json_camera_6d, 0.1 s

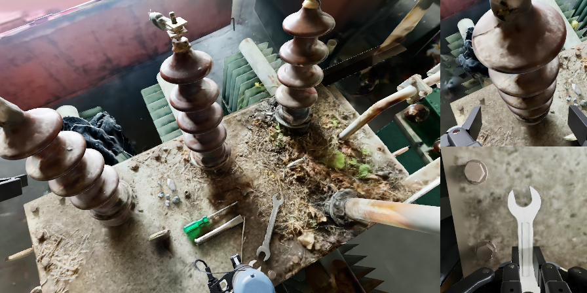R 65 400 730, -1 40 92, -40 -84 36, 17. L -400 62 428, -5 -10 99, 100 -3 5, 87. Camera 857, 2 -39 -92
{"right": {"position": [0.065, 0.400, 0.730], "rotation": [-0.916, 0.363, -0.169, -0.401, -0.844, 0.358], "gripper": 0.017}, "left": {"position": [-0.400, 0.062, 0.428], "rotation": [-0.021, -0.994, -0.106, 0.998, -0.026, 0.051], "gripper": 0.087}}

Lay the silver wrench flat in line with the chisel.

{"right": {"position": [0.065, 0.403, 0.736], "rotation": [-0.916, 0.363, -0.169, -0.400, -0.843, 0.360], "gripper": 0.000}, "left": {"position": [-0.400, 0.062, 0.428], "rotation": [-0.021, -0.994, -0.106, 0.998, -0.026, 0.051], "gripper": 0.087}}
